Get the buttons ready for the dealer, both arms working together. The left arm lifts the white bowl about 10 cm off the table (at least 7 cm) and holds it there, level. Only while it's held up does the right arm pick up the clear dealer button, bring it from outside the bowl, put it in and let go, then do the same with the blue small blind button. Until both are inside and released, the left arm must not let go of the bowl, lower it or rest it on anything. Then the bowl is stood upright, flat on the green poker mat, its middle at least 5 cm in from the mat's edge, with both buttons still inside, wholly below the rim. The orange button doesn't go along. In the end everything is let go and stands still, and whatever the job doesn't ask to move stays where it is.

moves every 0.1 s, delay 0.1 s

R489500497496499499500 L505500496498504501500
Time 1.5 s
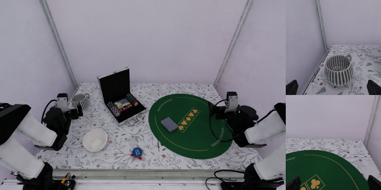C540 R599624387492511599600500508095 L394624384477505597597511523095

R478501494493498498500 L509500492496507502500
R466500491489498497500 L516499487494512503500
R459499490486498497500 L521498483494516504500
R464503491484500496500 L522502483492517505500
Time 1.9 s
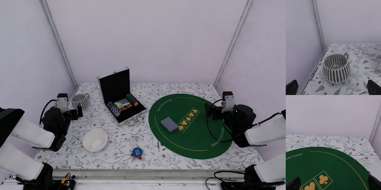C540 R591624385487516598599500513095 L396623382482507598598511518095

R466506493482502496495 L524509481490518506489
R467509492481503496495 L524514480488518506489
R465511490480503496500 L525515478487519507493
R465509489480503496500 L526516477487519507491
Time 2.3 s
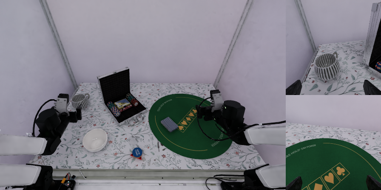C540 R575625381483534593598497519091 L403620377498511599599515500084

R465506489481503496500 L526519475486519507491
R466505489482503496500 L526522474485519507493
R465506488482503496493 L528524472485520507490
R465510488481503495493 L529524471485521507491
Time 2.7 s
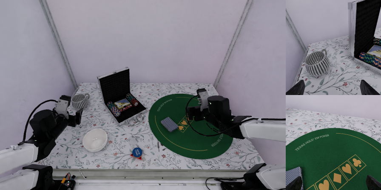C540 R561625378481548585597497523089 L409620370513519597597519484073

R465511487480503494495 L529523471486521507494
R465510487481503494500 L531521470486521507490
R465509487481503495500 L532518469487521507491
R465509486482503495500 L531514469489521507494
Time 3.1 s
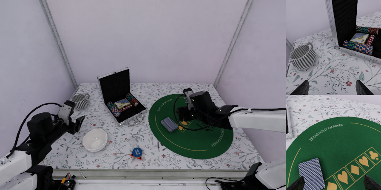C540 R547628375482564575596496527084 L417626362528531591591521465058

R464509486482503495493 L529509469490521506491
R463507485482502494493 L528509469491520506491
R463506485482502494500 L528508469491521506493
R463506484482501494500 L528508469491521505490
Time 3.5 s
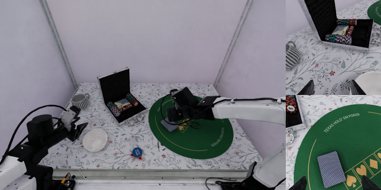C540 R533629372484576563596497529078 L424628354541539582583522448050

R463507482481501495500 L527507469491521505491
R462509480480500495500 L526507469491520505494
R461509479480499495500 L526505469492521505490
R461508478480499494500 L524504470493520505490
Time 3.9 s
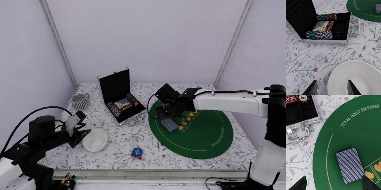C540 R519631369485585550595498531078 L431631346553548570571520432038

R462507477480499494500 L523503471494520504494
R463507476481499494500 L522503473494520504500
R468507476482499494500 L520503475494520504500
R476507477483499494500 L517502479494518503500
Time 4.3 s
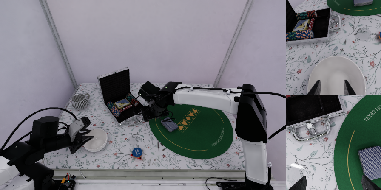C540 R506632367486591538594500534078 L436632340560554559560518422032

R482506479485500494500 L515501482495516502500
R493504482489500495500 L512498486497512501500
R497506484490500495500 L512498487497513501500
R498508484491500495500 L512497488497514501500
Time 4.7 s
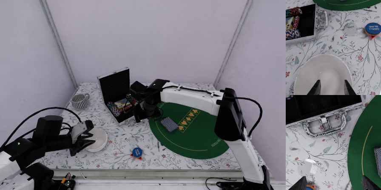C540 R498633363488596527593501536078 L439634335564560548549515414032

R494508488492500496500 L511499488497514501500
R493509488493500497500 L510499488497514501500
R496508488493500497500 L510497489498513500500
R498504489495500497500 L509498491498512499500
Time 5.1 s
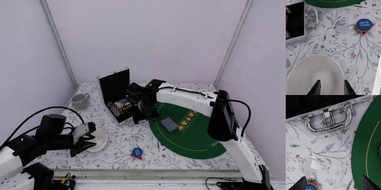C540 R496636362490597522593502537078 L441636333567564538540513409032

R500501491496501498500 L508500492498512499500
R501500492497501498500 L507502493498511499500
R501500492498501498500 L506499494499509499500
R501500493 L505496496500507498500
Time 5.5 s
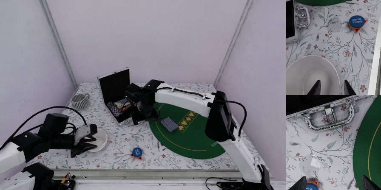C540 R496636361491598520593502536078 L442638331568566531533510406032

R500500493 L505493497501505497500
R500500495 L504492497501505497500
R501500497 L504493498501504497500
L504493498501504498500
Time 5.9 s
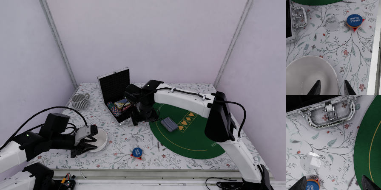C540 R495636360491598519593501536078 L442638331569566530531511406032

R502501500 L504494498500503498500
L503496498
L501499498
L500501498
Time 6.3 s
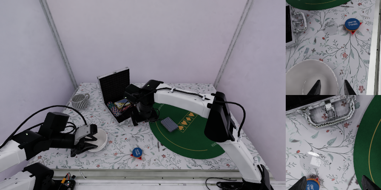C540 R496636359492598519593501536078 L443636331571564529529511405032

hold
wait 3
L502509503
L504517506
L504517506
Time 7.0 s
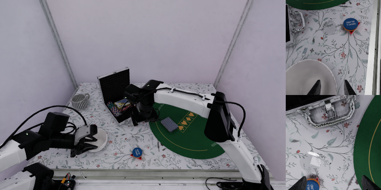C540 R496636359492598519593501536078 L444637331571565528528510405032

L502520505
L502517504
L502517504503499499500
L502517503503499499500
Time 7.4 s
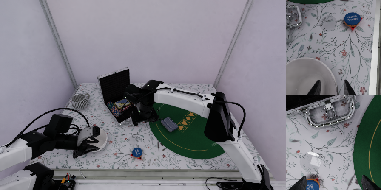C540 R496636359492598519593501536078 L444643332571565527528508404032

L501512503
L501510503
L501510502
L501512502
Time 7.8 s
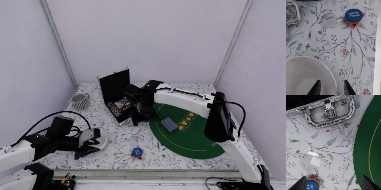C540 R496636359492598519593501536078 L444645332571565527528509405032

L500512500
L500510501
L500509501
L500508500
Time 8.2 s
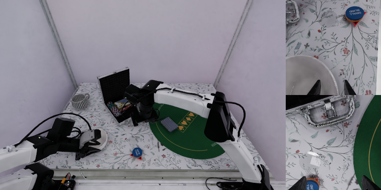C540 R496636359492598519593501536078 L444648332571565527528509405032

L500507500
L500505500
L500505500
L500505499
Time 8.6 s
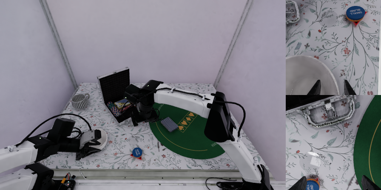C540 R496636359492598519593501536078 L444648332571565528528510405032

L500505499
L499505499
L499503500
L499501501
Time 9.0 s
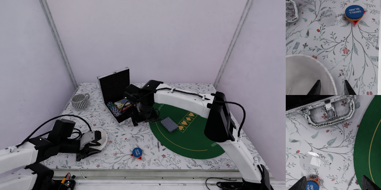C540 R496636359492598519593501536078 L445649332571564527528509405032

hold
hold
hold
hold
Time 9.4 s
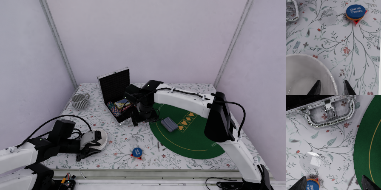C540 R496636359492598519593501536078 L444649332571565528529509405032

hold
hold
hold
hold
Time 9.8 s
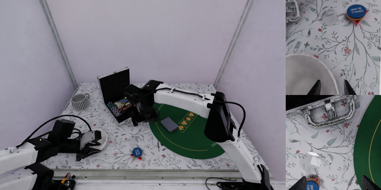C540 R496636359492598519593501536078 L444649332571564529529510405032

hold
L500501499499500500468
L500501499499500500468
L500501499499500501482
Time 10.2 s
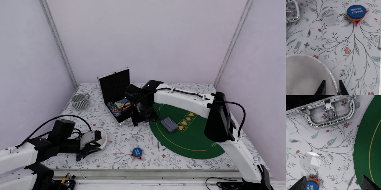C540 R496636359492598519593501536078 L444649332571564529529510405012

L500501499499500501488
L500501499499500500488
L500501499499500500488
hold
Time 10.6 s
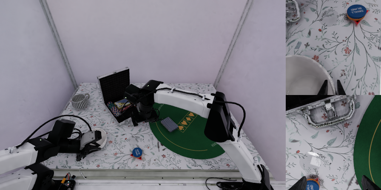C540 R496636359492598519593501536078 L444649332571565529529511405013

hold
L500494499
L500487499
L502474500
L505461501500501500490
L519455505502502499490
L532455509504503498490
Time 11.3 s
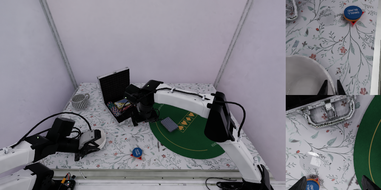C540 R496636359492598519593501536078 L445644331570567525529506404013

L538462509504503499490
L541470508504500499490
L544473509506498498490
L548471509508497495490
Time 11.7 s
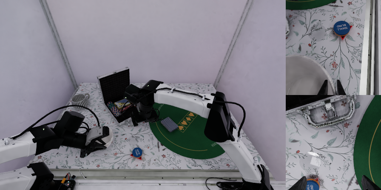C540 R496636359492598519593501536078 L456640327568571516520503402012

L541468515510495493490
L543466514510494491490
L546466510510494491490
L552468503510496491490
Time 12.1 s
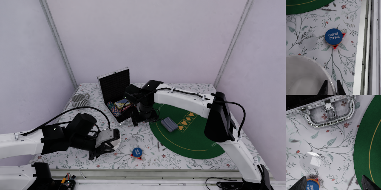C540 R496636359492598519593501536078 L465639324566573517520504402012

L546468504509496490490
L545467504509495489490
L546466501509494489490
L552466496509495489490
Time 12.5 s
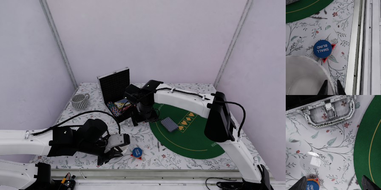C540 R496636359492598519593501536078 L474639320565574516518505402012

L547466497508496488490
R496505497 L546466498507494488490
R492509494 L547465497507494488490
R489514491 L552464492507494488490
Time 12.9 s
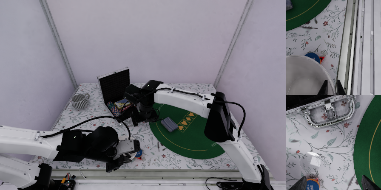C540 R496637359492598519593501536078 L484639313565574517517507402012

R488513491 L547465493506496488490
R484521487 L546464494506495487490
R480526485 L546463494505495488490
R476530483 L552463489505495488490
